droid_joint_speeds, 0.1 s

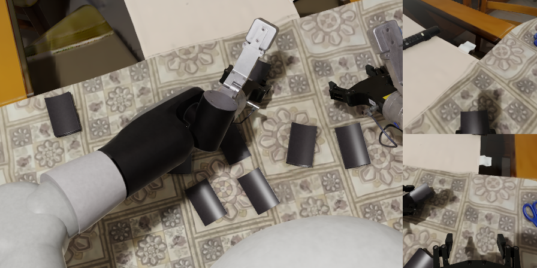R joints -12 53 2 -116 62 49 -15, 451 -306 100, 70 14 -70, 20 -98 0, 69. L joints -70 4 102 -65 -91 23 23, 526 -138 32, 52 -46 -72, -68 -73 -2, 47. Camera 110 61 1080, 30 -7 -95, -23 -97 0

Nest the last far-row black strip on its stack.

[0.00, 0.00, 0.00, 0.00, 0.00, 0.00, 0.00, 0.00, 0.02, 0.41, -0.09, -0.48, -0.17, -0.02, 0.38, 0.48]
